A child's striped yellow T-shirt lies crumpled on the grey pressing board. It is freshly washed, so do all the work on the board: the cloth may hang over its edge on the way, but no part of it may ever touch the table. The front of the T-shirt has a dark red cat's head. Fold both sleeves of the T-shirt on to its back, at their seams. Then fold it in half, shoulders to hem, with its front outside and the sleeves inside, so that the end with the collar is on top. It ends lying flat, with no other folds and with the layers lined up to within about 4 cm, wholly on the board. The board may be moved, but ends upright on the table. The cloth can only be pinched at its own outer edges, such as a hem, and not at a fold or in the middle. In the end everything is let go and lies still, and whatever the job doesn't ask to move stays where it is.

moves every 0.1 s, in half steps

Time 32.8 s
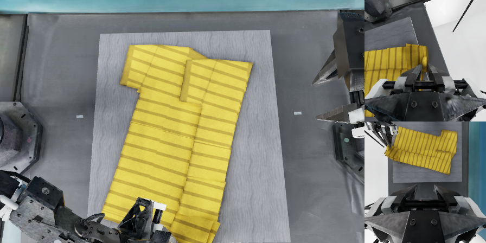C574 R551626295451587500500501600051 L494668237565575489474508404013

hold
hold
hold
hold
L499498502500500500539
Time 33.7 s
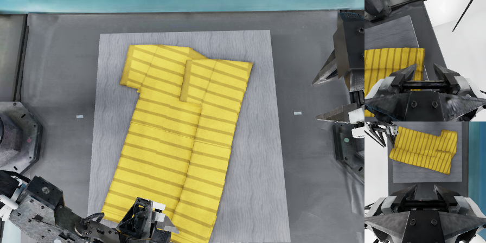C574 R551626295451587500500501600051 L494668237564576488474507404051

L502496501
L503494499
R493504496500488500500 L496484513498484499500
R485508493500476500500 L491474529497470501500
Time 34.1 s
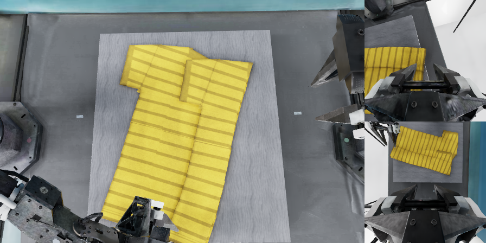C574 R550626294451587497495500600051 L493667239565576492480506402051

R477516493500470500500 L481468542497460503500
R473520492498468499500 L475468547497458503500
R469524490499468497500 L468470557497458503500
R466526487497468497500 L461476565497458503500
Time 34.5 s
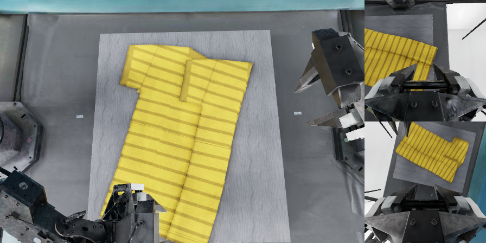C574 R546629293453588488474500597051 L489661248564577506507502400051

R464526487498470499500 L455486572499460504500
R462524486498472499500 L453492576498460506500
R470516489497480501500 L466496556501472504500
R470514489497480501500 L468502563501472504500
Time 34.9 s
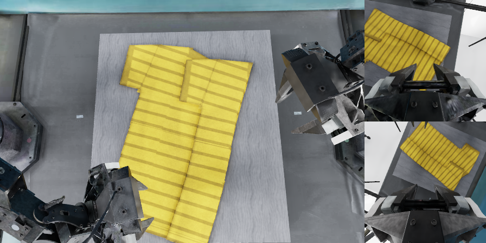C574 R541634291457588481459500591051 L482658257561578516525500403051

R464514489497476501500 L465504573498468506500
R467510492497480501500 L468504568501470504500
R466510489497480503500 L469504572500468506500
R462512488497478503500 L467506578500466506500
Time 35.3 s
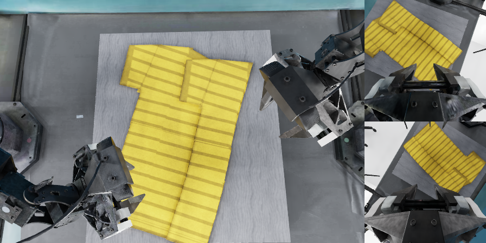C574 R535638289461588474445501584051 L476656268556579525543499410051

R464510489497480501500 L469508572500470506500
R464512489497480501500 L470510575500468506500
R461514486499476504500 L469510578498466506500
R464512487499480504500 L473512573500468506500
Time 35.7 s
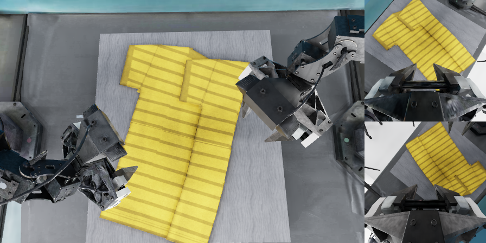C574 R529642288465588468435501576051 L471656280549581533559497419051

R463514484497478503500 L476512576500468506500
R460514481497474503500 L477514581498466508500
R464512482497478501500 L480514571498470508500
R464512480497478501500 L481516574500466508500
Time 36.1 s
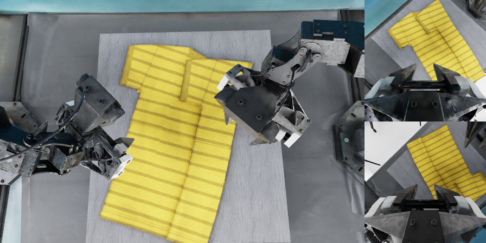C574 R522647286470588464425502566051 L468656292541582539573497431051

R461516477497472501500 L482520578500464508500
R467510479497476503500 L485518569500470508500
R467512479497476503500 L488520572500468508500
R462512480497472503500 L491522577497464510500
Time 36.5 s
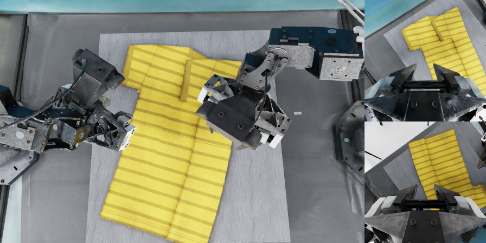C574 R516651284476588459416502554051 L466657304532584544584497446051

R471506480497478501500 L495520563498470508500
R470510482497476501500 L499520565498466508500
R465514479497470503500 L501522570498460508500
R461520477497466503500 L500524580497456510500
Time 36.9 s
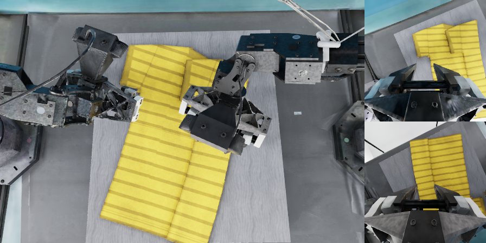C574 R511656283482588456409502542051 L465658313522585547592497462051

R463520478497466501500 L500526582496454511500
R463524478497474501500 L499530577497464510500
R467524479497484503500 L497532570498478508500
R471520478497490503500 L497530562498486506500
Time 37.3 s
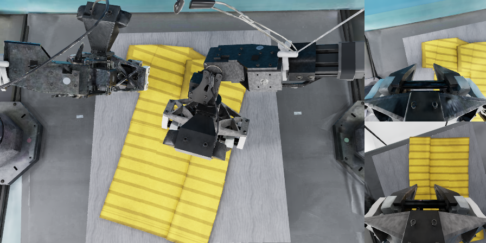C574 R504664280490588454404504527051 L464661327509587549599499483051

R476510484499492504500 L499526550501490504500
R483506486498496506500 L499534529500494506500
R493506489498498506500 L502536515
R497506491 L500540508500498506500
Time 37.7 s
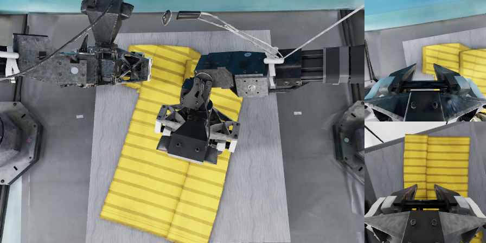C574 R501668280490588454403502525051 L465664331509587548599498485051

R503504490 L496534507500498506500
R505502491 L493534508502498507500
R505502489 L491536508501498509500
R505504489 L491538508501498509500
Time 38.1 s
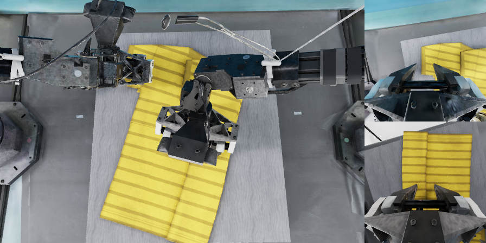C574 R501670280489588454403502525051 L466666331509587549599498485051

R505506489 L490538505500498508500
R504506489 L490536505500498508500
R505504489 L489532507500498508500
R505504491 L489526507500496506500
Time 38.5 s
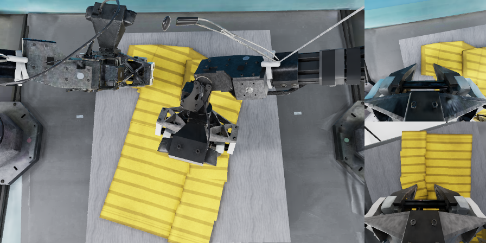C574 R501671279489588453403501525051 L466669331509587548599498485051

R507504492 L489522507502496507500
R507502492 L491520508501498509500
R507502492 L492520506501498509500
R507502492 L492522504500498508500
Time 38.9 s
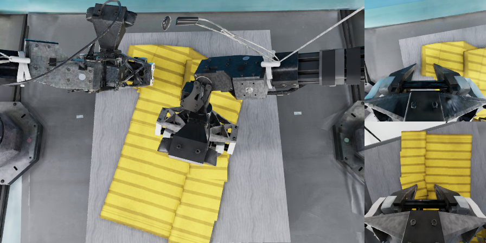C574 R501671279489587453403501525051 L465670332508587549599499485051

R507504492 L492514504
R507502492 L494508505
R506502494 L495506503
R507502492 L497502501
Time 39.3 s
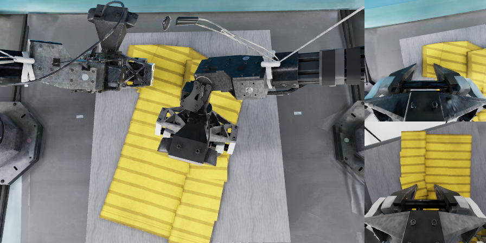C574 R501671279488587453403501525051 L465671332506587549599501486051

R507502492
R508504494
R509504492
R507502492
R507496492499496497460 L500494500500500500460
R506488494499498497460 L498490499500500500460
R504490495500498500462 L500490500500500500463
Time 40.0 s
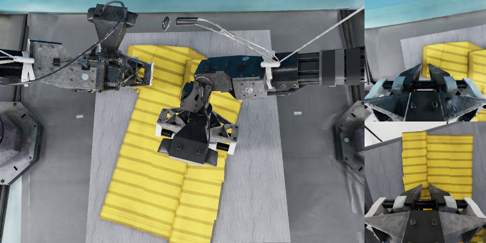C574 R501670279489587453403502525017 L464671332505587549599502487015

R503492497500500500479 L503492499501500498482
R506492494498498499488 L505492497499500496490
R504492493498498499488 L505492497499502496490
R504492493498500499488 L505492497501502498490
R504492493 L504492499
R504492493 L505492497
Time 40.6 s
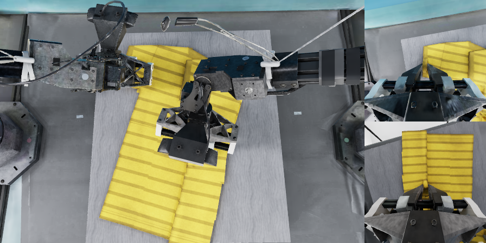C574 R501670279490588453403502525012 L464671332504587549599503486011

R504492495 L505492497
R502494494 L505492497
R502492494 L505494497
R501492498 L504494499
